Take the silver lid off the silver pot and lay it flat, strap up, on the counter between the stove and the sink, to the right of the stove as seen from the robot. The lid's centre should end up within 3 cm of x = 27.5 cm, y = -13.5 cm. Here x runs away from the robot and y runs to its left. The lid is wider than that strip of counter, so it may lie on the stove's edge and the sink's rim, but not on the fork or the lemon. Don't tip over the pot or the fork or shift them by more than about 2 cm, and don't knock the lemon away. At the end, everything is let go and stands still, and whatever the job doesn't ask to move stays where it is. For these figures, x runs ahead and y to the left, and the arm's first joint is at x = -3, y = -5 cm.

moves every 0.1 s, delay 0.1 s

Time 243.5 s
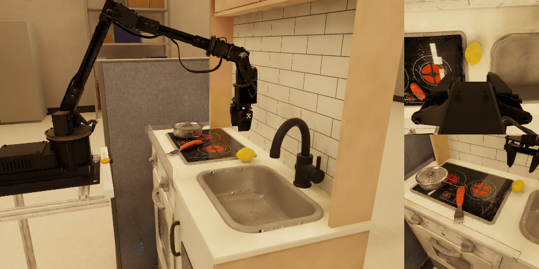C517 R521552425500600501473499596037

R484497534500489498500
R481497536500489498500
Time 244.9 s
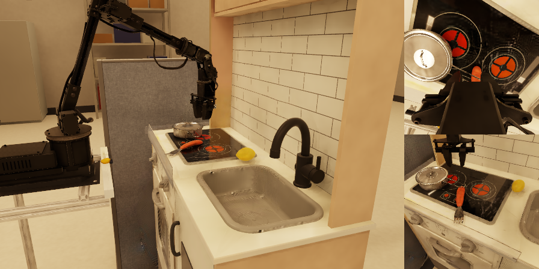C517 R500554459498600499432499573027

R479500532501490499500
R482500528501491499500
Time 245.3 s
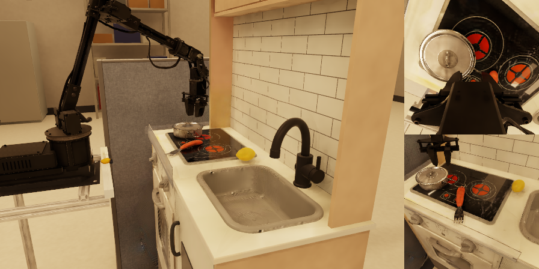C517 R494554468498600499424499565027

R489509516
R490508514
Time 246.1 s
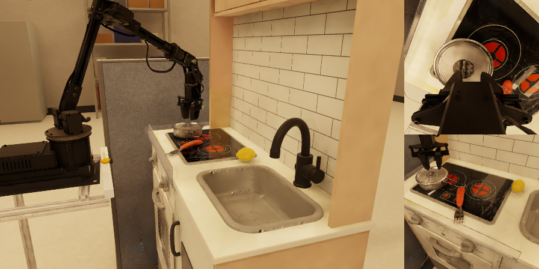C517 R490558474499600499423500564027

R494503507
R496501505
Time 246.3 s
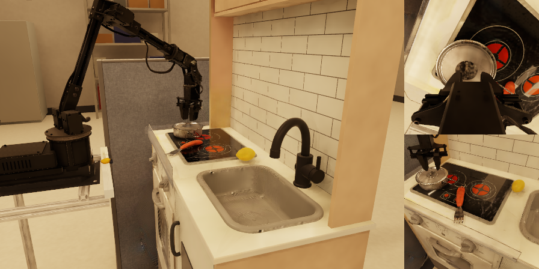C517 R490558475499600499423500564027

R496501505
R496501504
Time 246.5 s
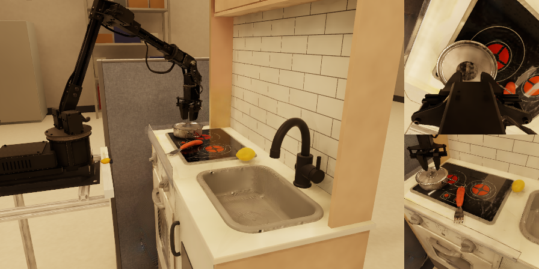C517 R490559475499600499423500564027

R497501504
R497501503
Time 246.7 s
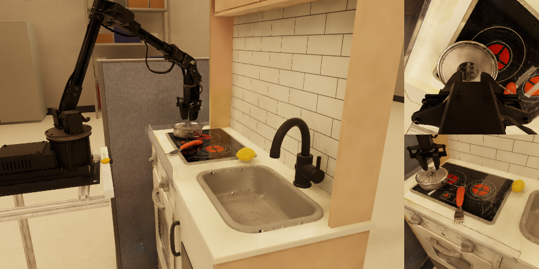C517 R489559475499600499423500564027

R498500502
hold
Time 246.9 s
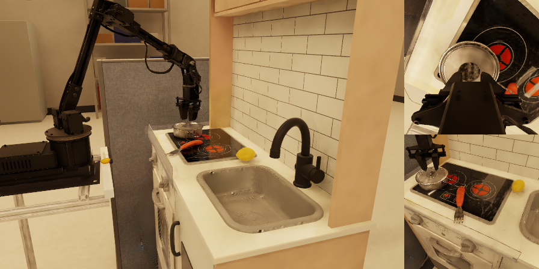C517 R489559476499600499423500564027

hold
hold
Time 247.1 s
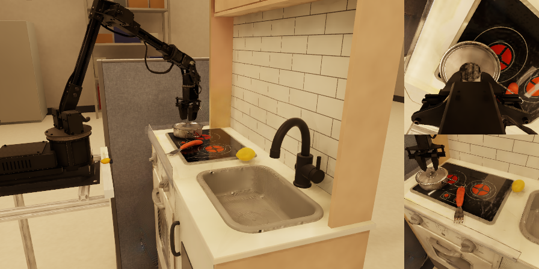C517 R489559476499600499423500564027

hold
R500504500
R500508500
R499509500
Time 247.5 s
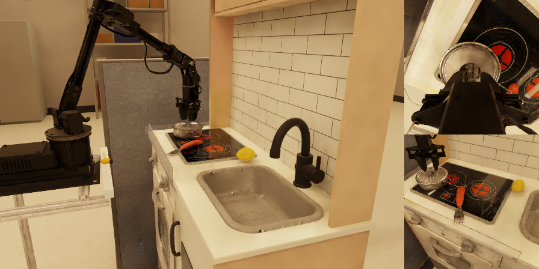C517 R489559476500600500423500564027

R499509500
R499509500
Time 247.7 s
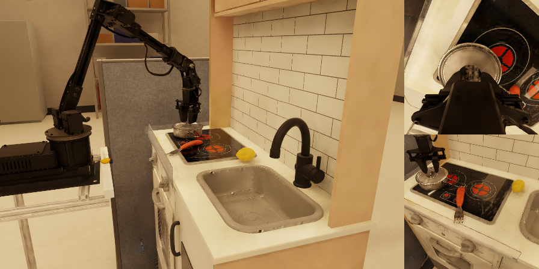C517 R489561476500600500423500564027

R499508500
R499508500
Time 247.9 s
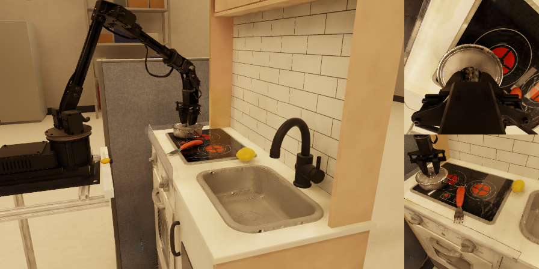C517 R489563476500600500423500564027

R499504501
R499503500
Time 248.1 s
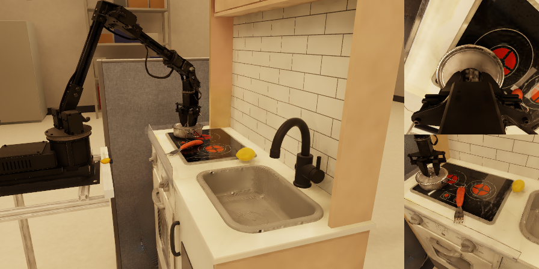C517 R489563476500600500423500564027

R499503500
R499503500
R499503500
R499503500
R499502500
R500502499
R500502499
R499502500
R499502500
hold
R500501500499499500474
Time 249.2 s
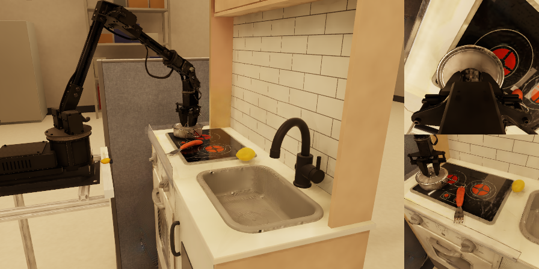C517 R489563476500600500423500564027

R500501500499499500474
R500501499500500501486
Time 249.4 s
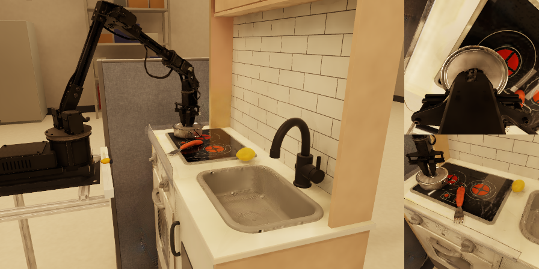C517 R488563478500600500422500563009

R500501498
R501501498
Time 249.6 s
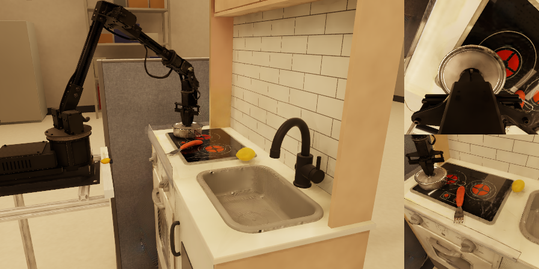C517 R488563478501600500422500563003

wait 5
R500494499
R500487499
R502478497
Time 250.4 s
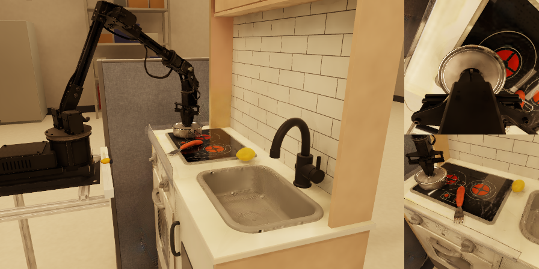C517 R488563478500600500422500563003

R503468495
R504473498502501498498
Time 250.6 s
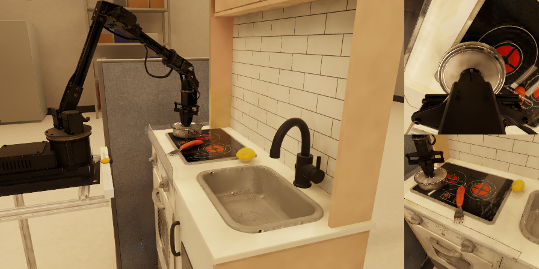C517 R487562476497600497423500563003

R505480502504500496498
R503486502503500497498
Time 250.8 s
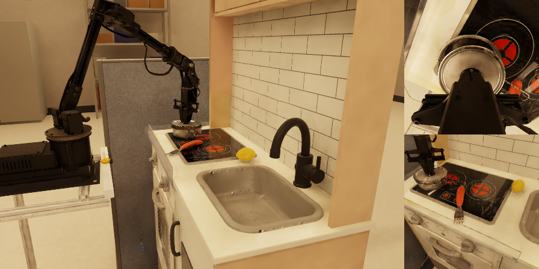C517 R487560475496600496423499564003

R503487503503500497498
R503487503503500497498
R502487503503500497498
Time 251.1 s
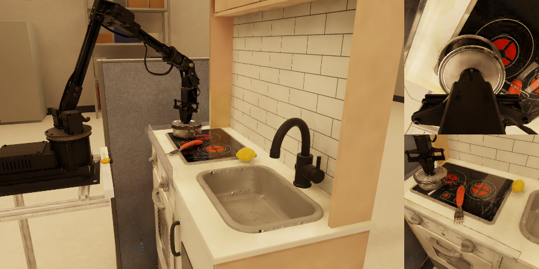C517 R487560475496600496423499564003

R502489502502500497498
R502494501
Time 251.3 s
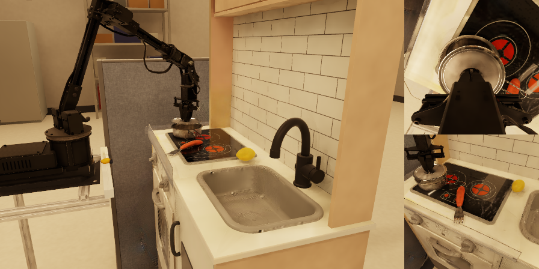C517 R487558475498600498423500564003

R501497501
hold
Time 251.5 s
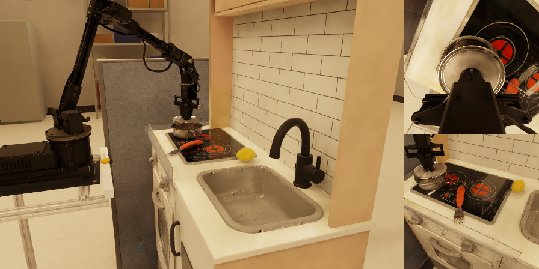C517 R487557475498600498423500564003

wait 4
R503500486
R507500471
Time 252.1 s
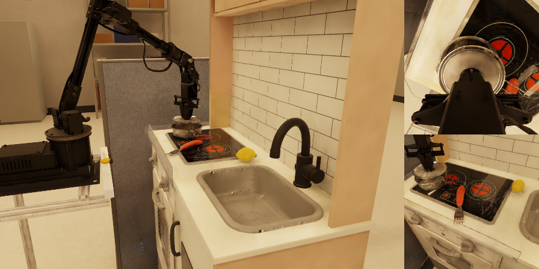C517 R488557475499600499423500564003

R509499473
R510501469
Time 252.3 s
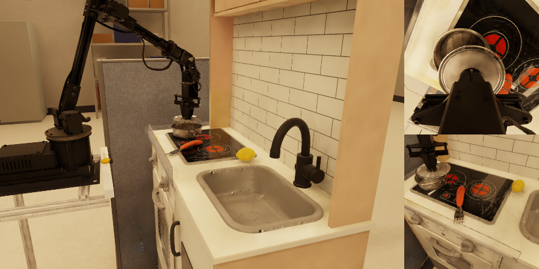C517 R489556470498600498422500563003

R510501467
R511501462
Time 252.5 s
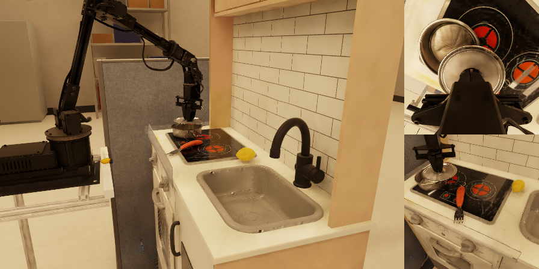C517 R490556464498600498422500563003

R509501472
R509501472
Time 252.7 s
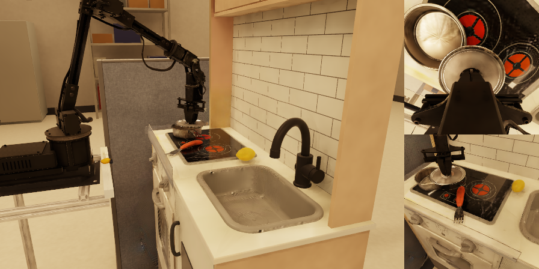C517 R492556458498600498423499563003

R509501468
R510502462
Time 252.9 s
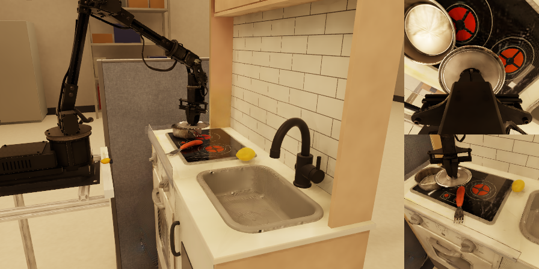C517 R493556453498600499422499563003

R509501471
R508502471
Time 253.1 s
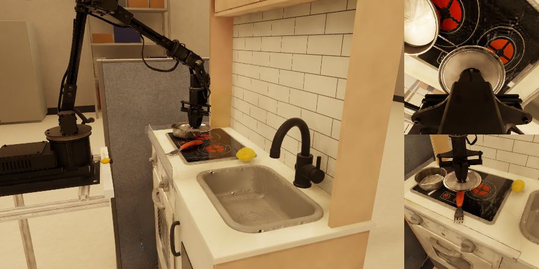C517 R495557446498600499423499563003

R509501467
R510501462
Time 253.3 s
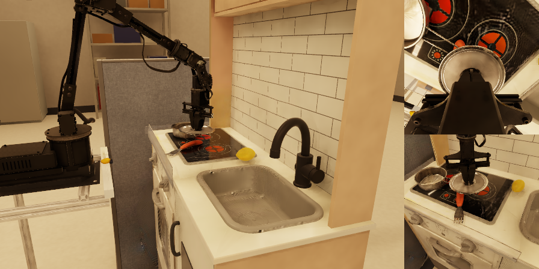C517 R496557441498600499422499563003

R508501471
R507504472
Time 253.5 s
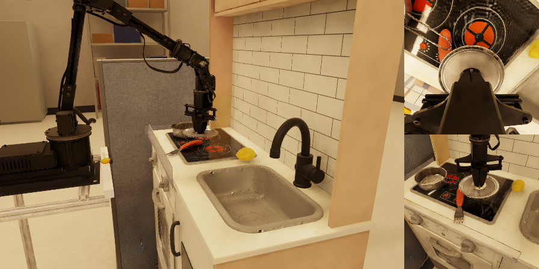C517 R498557435498600499423499563003

R508505467
R509506461
